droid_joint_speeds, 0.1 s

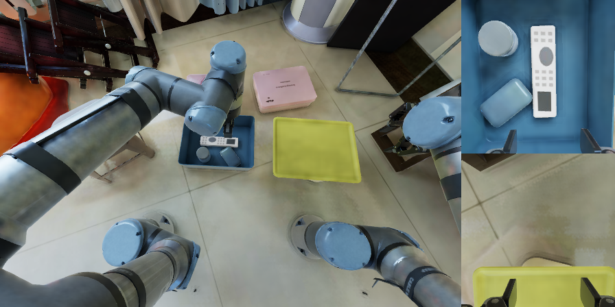R joints -95 -65 -120 -85 90 88, 295 -462 262, 1 0 -100, -100 6 -1, 63. L joints -110 -90 -115 -65 90 253, 381 17 170, -1 0 -100, 100 -6 -1, 63. Camera 79 7 766, 31 1 -95, 1 -100 0

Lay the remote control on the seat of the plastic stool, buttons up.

[0.00, 0.00, 0.00, 0.00, 0.00, 0.00, 0.28, 0.07, 0.00, -0.07, 0.07, 0.00, 0.07, 0.29]
